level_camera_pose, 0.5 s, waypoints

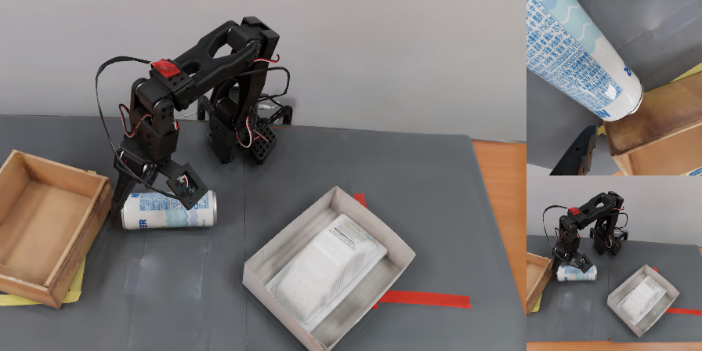R -111 595 365, -14 98 -16, -49 -21 -84, 58. Camera 686, 8 83 56, 100 -9 0
R472649341486598484451479416058

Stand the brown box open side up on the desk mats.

R461645333486598485405483473041
